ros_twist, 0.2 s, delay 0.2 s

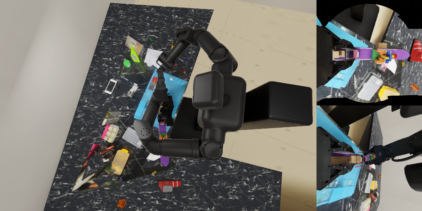R 275 -31 81, -25 90 -34, 96 27 -1, 42. L 237 95 72, 6 40 -92, 93 30 20, 38. Camera 245 211 1259, 4 -19 -98, -98 -21 0

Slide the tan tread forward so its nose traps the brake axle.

right_twist: {linear: {x: -0.019, y: 0.072, z: 0.002}, angular: {x: 0.03, y: -0.02, z: 0.02}}
right_gripper: {position: 0.021}
left_twist: {linear: {x: 0.000, y: 0.000, z: 0.005}, angular: {x: 0.00, y: 0.01, z: -0.01}}
left_gripper: {position: 0.033}
